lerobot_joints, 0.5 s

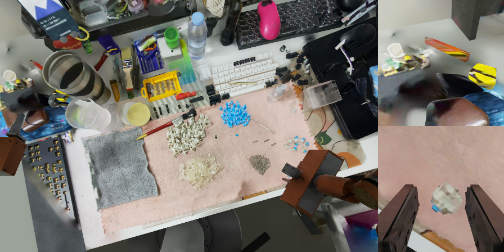R joints 101 -79 -98 -113 29 113 -24, 272 -325 15, 3 5 -100, 84 -55 0, 26. L joints 107 106 -89 -115 20 29 -15, 421 465 129, 93 0 -36, -1 -100 -3, 84. Camera 322 -42 694, 14 2 -99, 1 -100 -2
{"right_j1.pos": 101.5, "right_j2.pos": -79.1, "right_j3.pos": -97.6, "right_j4.pos": -113.0, "right_j5.pos": 28.6, "right_j6.pos": 113.0, "right_j7.pos": -24.4, "right_grip.pos": 31, "left_j1.pos": 106.7, "left_j2.pos": 106.4, "left_j3.pos": -88.8, "left_j4.pos": -115.4, "left_j5.pos": 19.7, "left_j6.pos": 28.9, "left_j7.pos": -15.1, "left_grip.pos": 100}

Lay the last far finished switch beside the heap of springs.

{"right_j1.pos": 110.9, "right_j2.pos": -77.0, "right_j3.pos": -97.1, "right_j4.pos": -111.8, "right_j5.pos": 32.3, "right_j6.pos": 121.4, "right_j7.pos": -30.3, "right_grip.pos": 31, "left_j1.pos": 106.4, "left_j2.pos": 106.1, "left_j3.pos": -88.9, "left_j4.pos": -115.6, "left_j5.pos": 19.5, "left_j6.pos": 29.3, "left_j7.pos": -15.2, "left_grip.pos": 100}
